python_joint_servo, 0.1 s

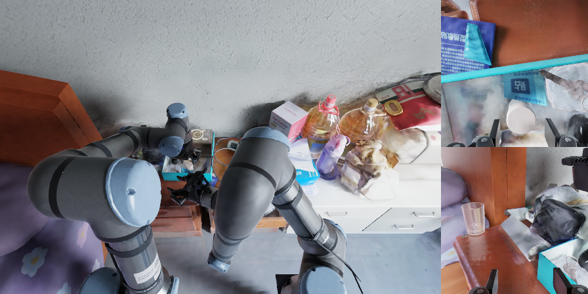R joints -23 -127 -137 66 84 2, 384 165 494, 49 82 -29, 86 -51 0, 60. L joints -94 -106 -108 -55 90 185, 530 128 445, 0 0 -100, 18 98 0, 50. Camera -98 -43 1299, 64 2 -77, 1 -100 -2
right.servo_j([-0.408, -2.217, -2.385, 1.160, 1.458, 0.029])
right.gripper.move(0.060)
left.servo_j([-1.648, -1.856, -1.891, -0.963, 1.568, 3.237])
left.gripper.move(0.050)

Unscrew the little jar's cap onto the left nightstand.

left.servo_j([-1.648, -1.879, -1.911, -0.921, 1.568, 3.234])
left.gripper.move(0.051)
